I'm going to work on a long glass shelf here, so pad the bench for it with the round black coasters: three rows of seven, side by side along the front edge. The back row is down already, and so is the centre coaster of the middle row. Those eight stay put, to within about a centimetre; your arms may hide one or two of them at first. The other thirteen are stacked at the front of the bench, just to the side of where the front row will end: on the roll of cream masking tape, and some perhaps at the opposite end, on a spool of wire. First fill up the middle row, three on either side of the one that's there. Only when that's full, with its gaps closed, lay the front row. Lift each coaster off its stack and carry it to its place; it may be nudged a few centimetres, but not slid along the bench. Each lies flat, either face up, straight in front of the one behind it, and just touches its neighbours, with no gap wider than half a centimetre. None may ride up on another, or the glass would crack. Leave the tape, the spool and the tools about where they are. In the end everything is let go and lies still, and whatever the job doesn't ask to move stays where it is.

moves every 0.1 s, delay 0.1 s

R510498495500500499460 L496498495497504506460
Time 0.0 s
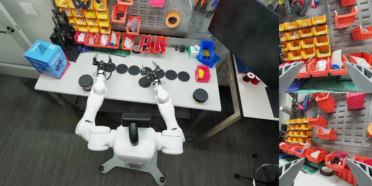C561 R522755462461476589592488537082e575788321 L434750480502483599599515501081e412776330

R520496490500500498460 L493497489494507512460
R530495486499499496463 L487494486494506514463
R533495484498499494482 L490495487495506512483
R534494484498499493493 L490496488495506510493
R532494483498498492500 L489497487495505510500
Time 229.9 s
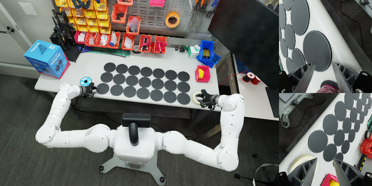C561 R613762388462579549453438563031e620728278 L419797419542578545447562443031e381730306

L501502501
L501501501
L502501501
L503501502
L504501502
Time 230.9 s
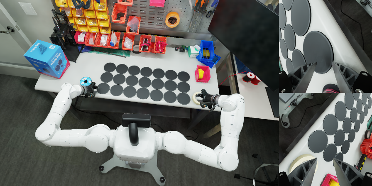C561 R613762388462579549453438563031e620728278 L421797421542578546447562443031e381727308

L504500501
L502500501
hold
hold
hold
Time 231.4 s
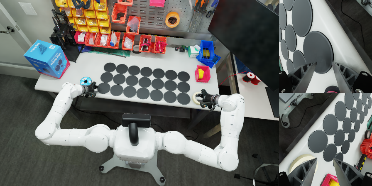C561 R613762388462579549453438563031e620728278 L421797421542579545446562442031e381726309

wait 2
L497496498
L495492496
L496483498
L499476500
L499470500
L498468499
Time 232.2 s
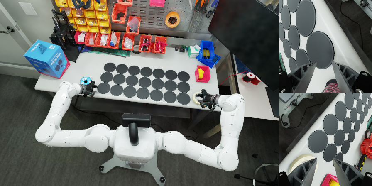C561 R613762388462579549453438563031e620728278 L420790419542579544446561442031e381728307

L497466499
L497466498
L496467497
L495467496
L494468495
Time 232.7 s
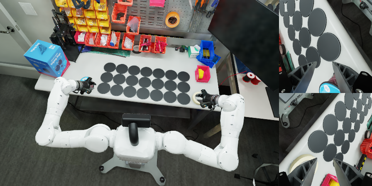C561 R613762388462579549453438563031e620728278 L418774417542579544446561442031e381730306

L492468494
L493473495
L493477496e500495499
L496487498e500495499
L498496499
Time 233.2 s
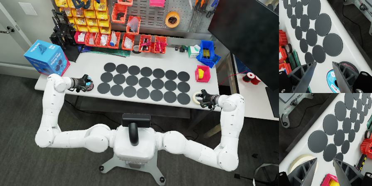C561 R613762388462579549453438563031e620728278 L415762415542578545447562443031e381730305

hold
hold
hold
hold
hold
